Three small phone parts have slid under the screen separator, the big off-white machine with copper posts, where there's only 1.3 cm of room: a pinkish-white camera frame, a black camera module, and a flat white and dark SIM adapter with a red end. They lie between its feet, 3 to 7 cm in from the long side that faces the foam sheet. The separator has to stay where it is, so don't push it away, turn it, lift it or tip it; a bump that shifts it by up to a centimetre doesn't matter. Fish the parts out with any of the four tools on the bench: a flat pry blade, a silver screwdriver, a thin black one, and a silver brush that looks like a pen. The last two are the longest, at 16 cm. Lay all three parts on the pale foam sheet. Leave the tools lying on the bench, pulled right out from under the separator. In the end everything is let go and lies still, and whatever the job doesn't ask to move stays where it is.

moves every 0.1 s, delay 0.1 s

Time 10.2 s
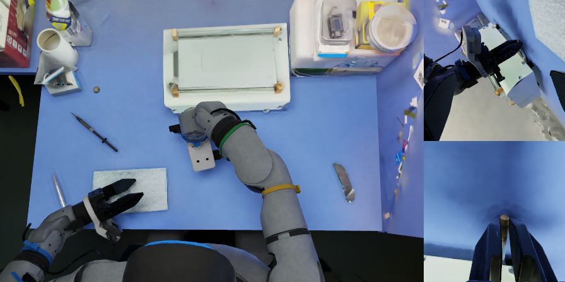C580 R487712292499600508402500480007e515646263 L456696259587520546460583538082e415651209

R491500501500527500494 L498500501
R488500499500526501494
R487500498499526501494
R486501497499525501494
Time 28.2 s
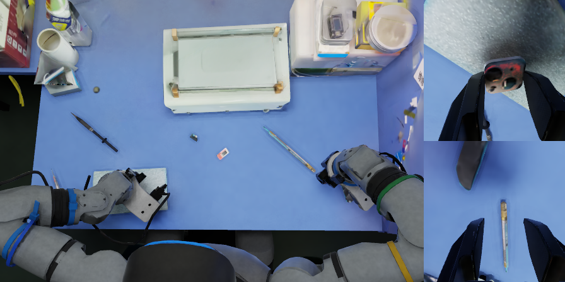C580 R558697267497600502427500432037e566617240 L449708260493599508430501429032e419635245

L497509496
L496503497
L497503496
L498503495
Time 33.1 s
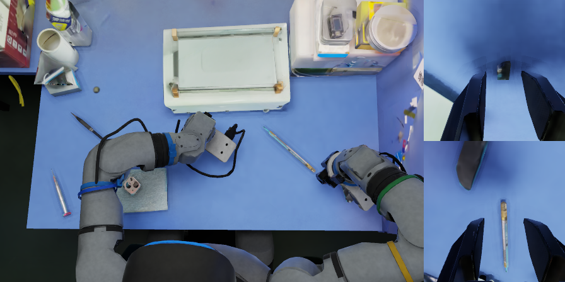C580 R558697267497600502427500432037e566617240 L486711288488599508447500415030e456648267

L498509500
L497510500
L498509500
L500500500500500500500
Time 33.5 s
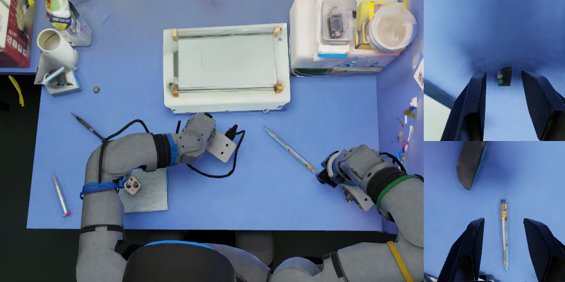C580 R558697267497600502427500432037e566617240 L486712288487599508447500415029e456649266

L500500500
hold
hold
L499501499500500500470
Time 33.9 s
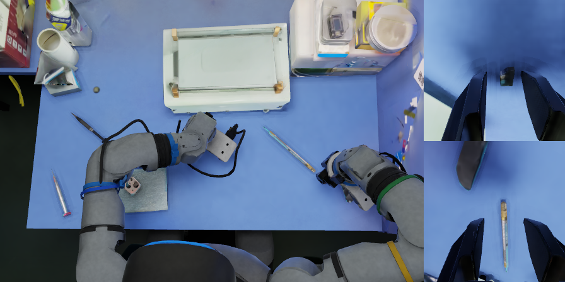C580 R558697267497600502427500432037e566617240 L486712289488599508447500415029e457649266

L499501500500500500470
L499501500500500500484
L499501500500500500491
L499501500500500500491
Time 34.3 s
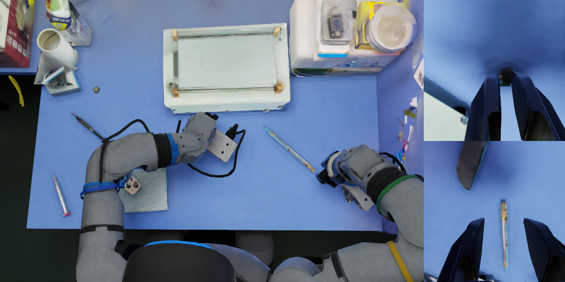C580 R558697267497600502427500432037e566617240 L486712289488599508447500415010e456648266

L499501500500500500491
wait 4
L497486497500501501491
L495470494500502501491
L483472476499515500491
L475484457498527498491
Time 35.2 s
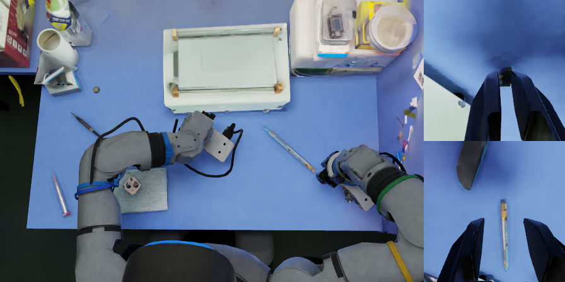C580 R558697267497600502427500432037e566617240 L483706287488599509444501417010e450644266

L466495443497535498491
L468498439497539498491
L467498439497539498491
L466499439497539498491
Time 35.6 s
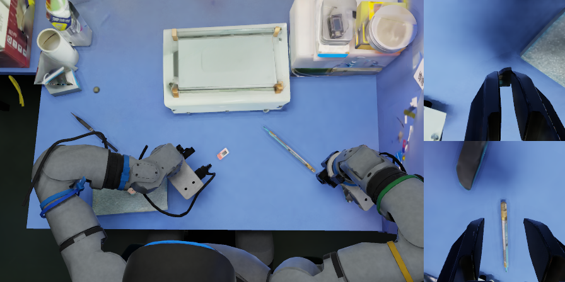C580 R558697267497600502427500432037e566617240 L469704268493599511416500445010e435639261

L473504449497532499491
L480510458497525499491
L490516475498515500491
L494520486498507500491
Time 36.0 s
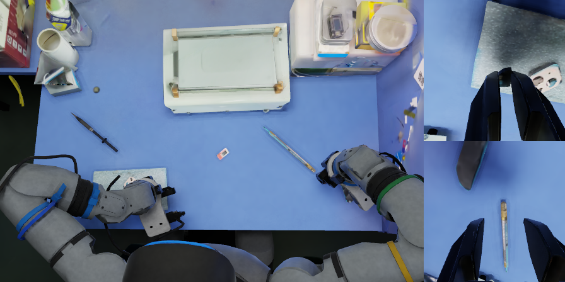C580 R558697267497600502427500432037e566617240 L461706255498599511404501472010e426636255

L498515493498503501491e499513498
L498507497e498508497
L500501498
hold
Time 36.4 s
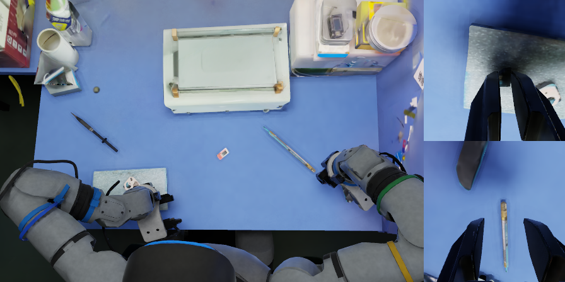C580 R558697267497600502427500432037e566617240 L461710254498599511403501474010e426639254

L499501496
L499501496
L499501496
L499501496
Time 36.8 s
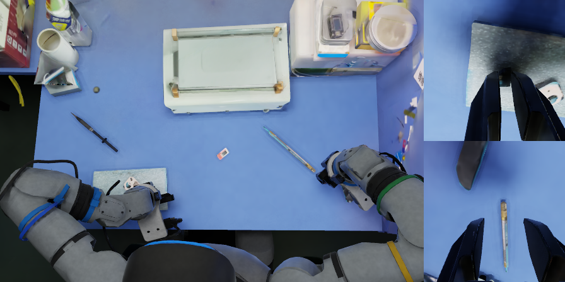C580 R558697267497600502427500432037e566617240 L461710254498599511403501475010e426639254

L499500497
hold
hold
hold
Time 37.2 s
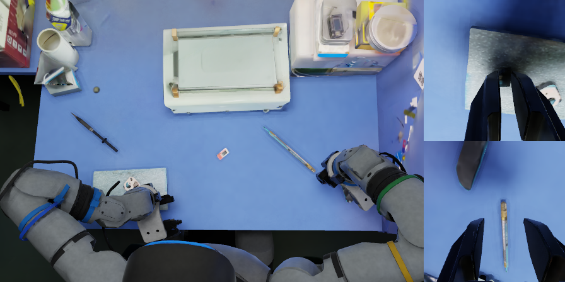C580 R558697267497600502427500432037e566617240 L461710253498600510403500475010e426639254

hold
L500499501500500500514
L500499501500500500513
L500498500500500500510
L500498500
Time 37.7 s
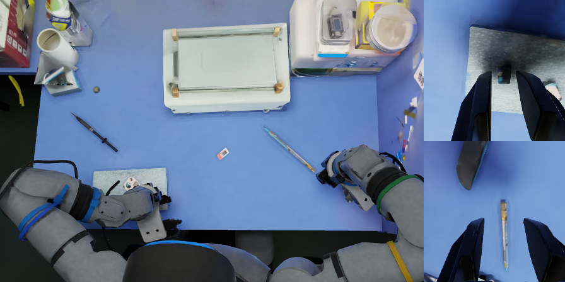C580 R558697267497600502427500432037e566617240 L461710254498599510403500475022e426639254

L504488502500502500500
L507478504500505500500
L522482511499516499500
L534492516498525499500
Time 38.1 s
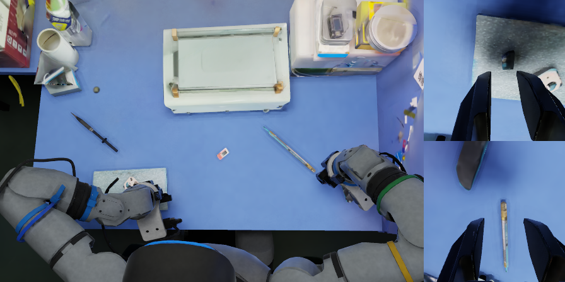C580 R558697267497600502427500432037e566617240 L464704256499599511402501482022e428636256

L541500522499531500500
L542501526500531500500e535499522
L542502527500531500500e537500519
L544501528500531500500
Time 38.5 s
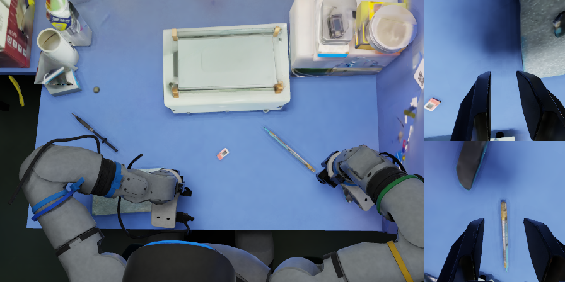C580 R558697267497600502427500432037e566617240 L476705262502599510402500518022e438634263

L544501529500532499507
L544502529500531499507
L541502529500529499508
L540501529501528499505
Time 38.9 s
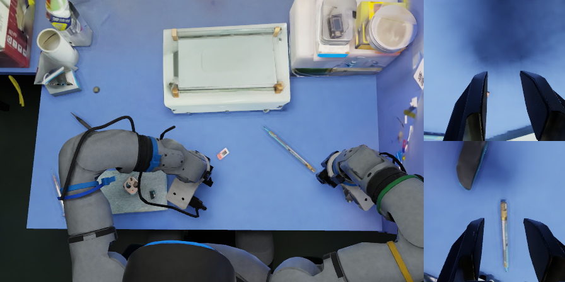C580 R558697267497600502427500432037e566617240 L493707271506600506419501559030e454634268

L530499525501521499500
L522498521502515499500
L512496515502506499500
L507496510502502499500
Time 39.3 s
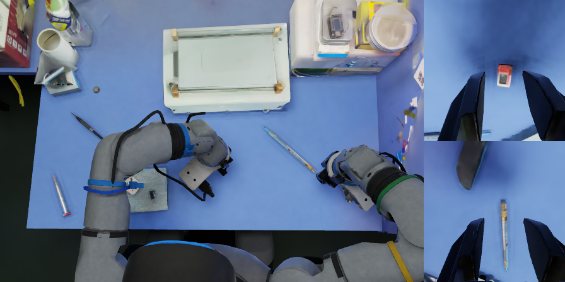C580 R558697267497600502427500432037e566617240 L500708276507600504434501575033e464635268

L504495507
L505495505
L505496505
L506496505
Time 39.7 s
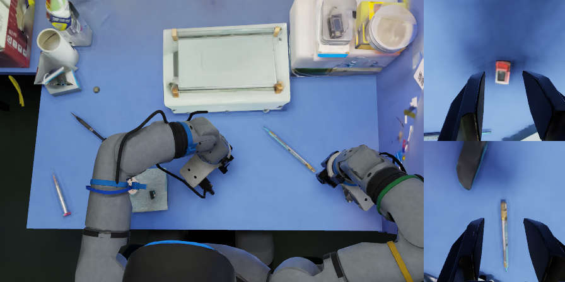C580 R558697267497600502427500432037e566617240 L500708277506600504434501575033e465635268

L505496504
L503497503
L501499501
hold
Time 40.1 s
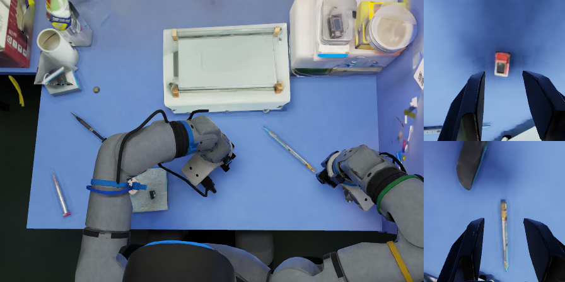C580 R558697267497600502427500432037e566617240 L501707278507600506434501575033e466634268

hold
L501503501
L501506502
L501507501
L500509500500500500496
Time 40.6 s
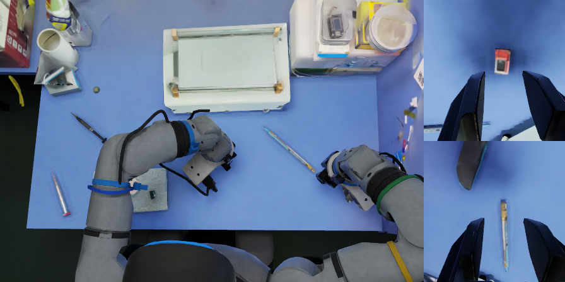C580 R558697267497600502427500432037e566617240 L502708279508599506434501575033e466635268

L499510500
L499509500
L499509500
L498510499
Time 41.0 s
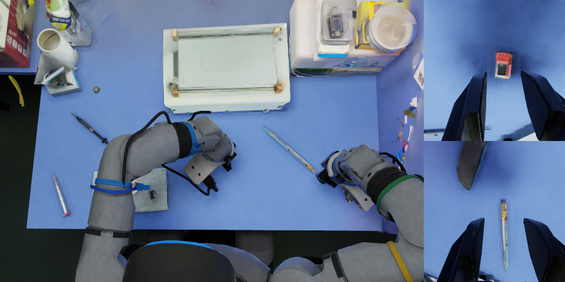C580 R558697267497600502427500432037e566617240 L503710279509599506434501575029e467637268

L498509499
L498509499
L498510499
L498509499
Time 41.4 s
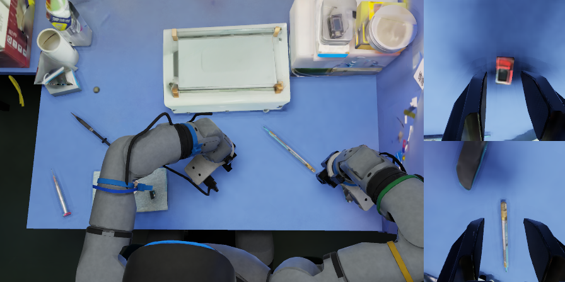C580 R558697267497600502427500432037e566617240 L503712279509599506434501575029e468638267

L500500500
hold
L499501498
L499501497
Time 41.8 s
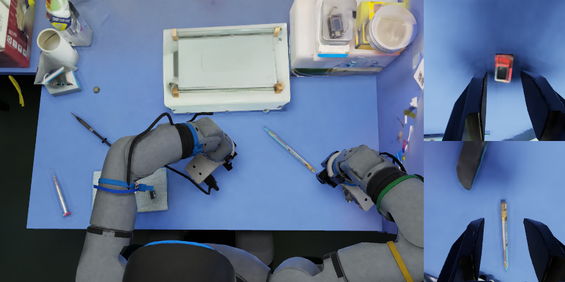C580 R558697267497600502427500432037e566617240 L503712280509599507434501575029e468638267

L499502498
L499502498
L499502498499500500471
L499502499499500500471
L499502499499500500485
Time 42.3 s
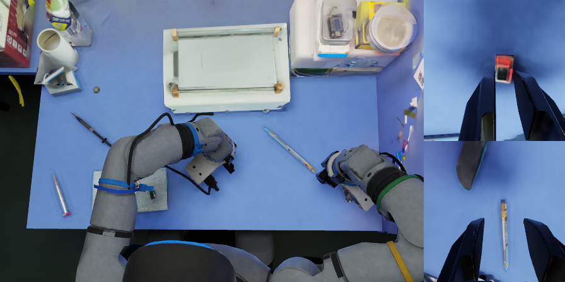C580 R558697267497600502427500432037e566617240 L503712279509599507434501575013e468638267

L499502499499500500488
L499502499500500500488
L499502499500500500488
L499502499
L499501499
L499501499
L499502499
hold
L499501499
L499501499
L499501499
L497488499
L496475498
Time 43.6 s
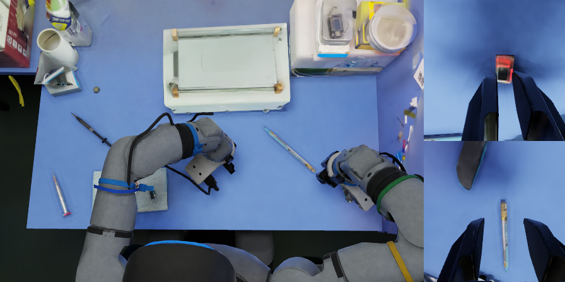C580 R558697267497600502427500432037e566617240 L502712280509599507434501575013e466637268

L479474490499494500490
L465481482499488499490
L452491476499483498490
L453495473499484498490
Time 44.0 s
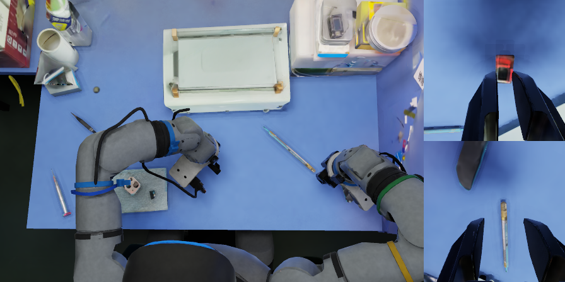C580 R558697267497600502427500432037e566617240 L490705277506599508425499566013e453632267

L451498473499484498490
L450498474499485499490
L451498477500486499490
L453499478500487500490
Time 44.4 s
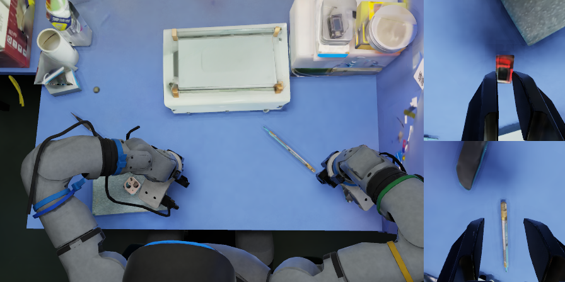C580 R558697267497600502427500432037e566617240 L471704268506599508412501547013e435631261

L465506482500491499490
L477512486500494499490e479509482
L491516493
L498515499
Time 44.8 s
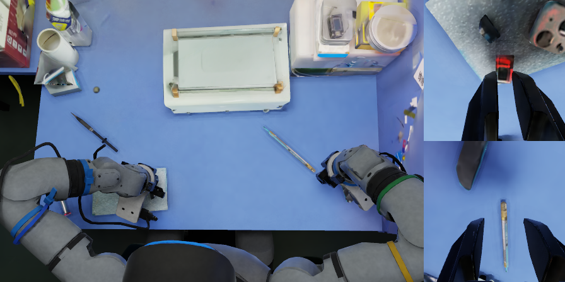C580 R558697267497600502427500432037e566617240 L460708262504600507407501537013e426632254

L503509504
L502503502
hold
hold
